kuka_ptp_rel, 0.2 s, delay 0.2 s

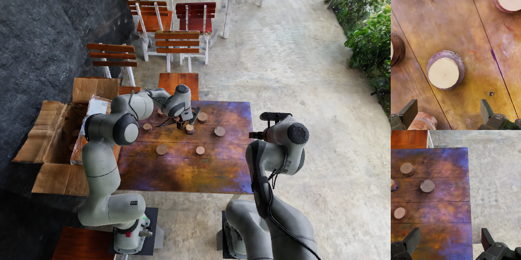R joints -6 -63 -6 -163 -1 126 -9, 350 -345 385, 46 -1 -89, 0 -100 1, 88. L joints 10 37 -35 -107 31 134 70, 594 51 74, 0 2 -100, -93 38 0, 88. Camera -149 -35 1277, 50 1 -86, 4 -100 1

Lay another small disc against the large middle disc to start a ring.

L: PTP_REL {A1 0.21, A2 -0.10, A3 -0.11, A4 -0.29, A5 -0.01, A6 0.47, A7 0.19}
L: GRIP(87.4)
